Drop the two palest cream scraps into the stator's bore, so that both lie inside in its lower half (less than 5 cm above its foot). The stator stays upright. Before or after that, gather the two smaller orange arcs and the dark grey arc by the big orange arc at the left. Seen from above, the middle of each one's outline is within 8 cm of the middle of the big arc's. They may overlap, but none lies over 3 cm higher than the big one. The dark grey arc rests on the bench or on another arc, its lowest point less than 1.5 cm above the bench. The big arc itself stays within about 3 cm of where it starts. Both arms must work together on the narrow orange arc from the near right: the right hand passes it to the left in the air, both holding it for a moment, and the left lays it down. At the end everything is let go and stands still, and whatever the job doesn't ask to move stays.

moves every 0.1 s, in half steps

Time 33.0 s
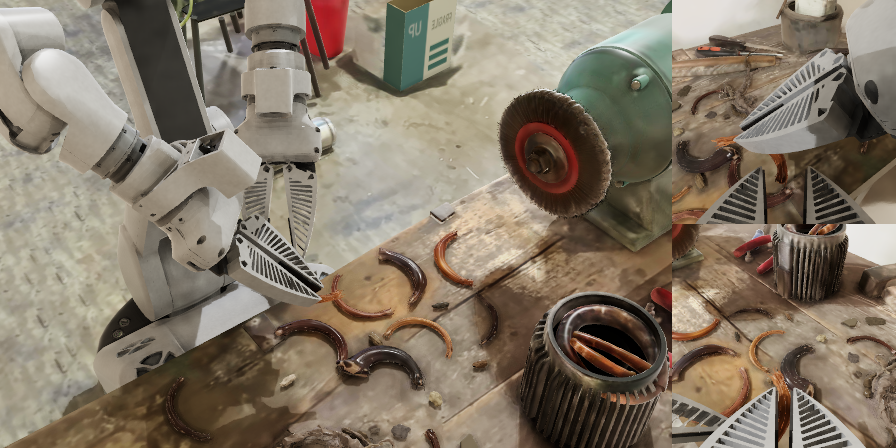C543 R495672403572569490487500401010e374623463 L486672415502562422400501499032e520635551 E500533

R497500508 Le514492498
R497502508 L507500497
R496502505
R496502505
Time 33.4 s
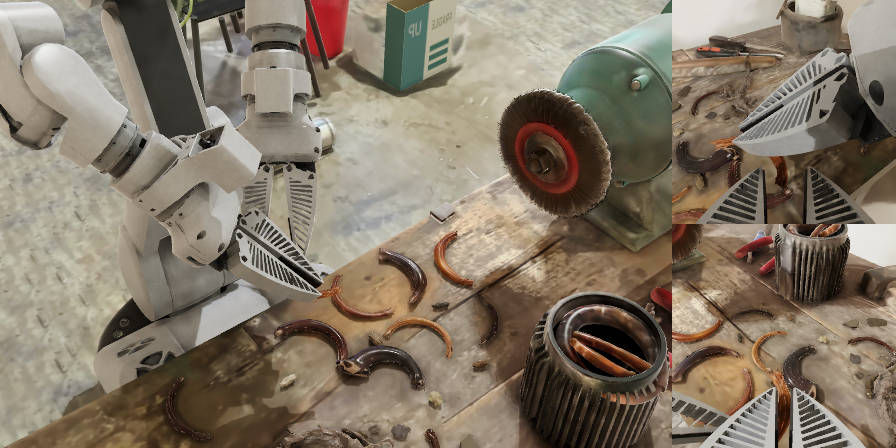C543 R495671404572569490487500401010e374623463 L486672415502562422400501498032e521635551 E500533

R498502506
R498502506
R498502506
R498502506
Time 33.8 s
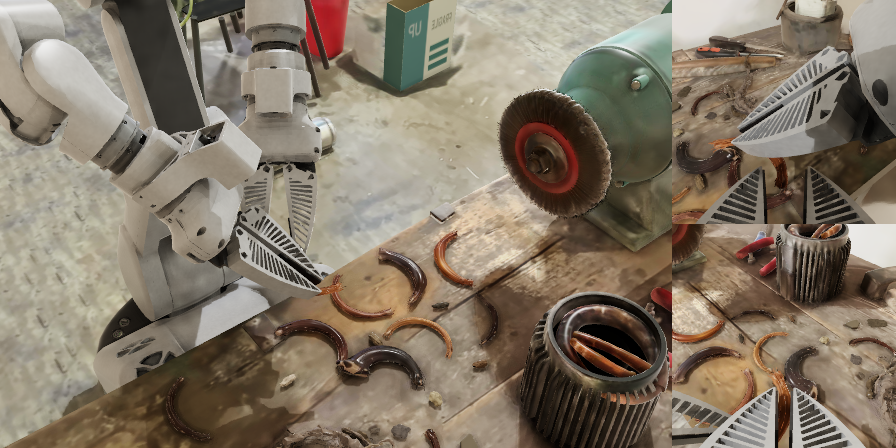C543 R495670404571569490487500401010e374623463 L486672415502562422400501498032e522635551 E500533

R498502506
R498502506
R498502506
R498502506
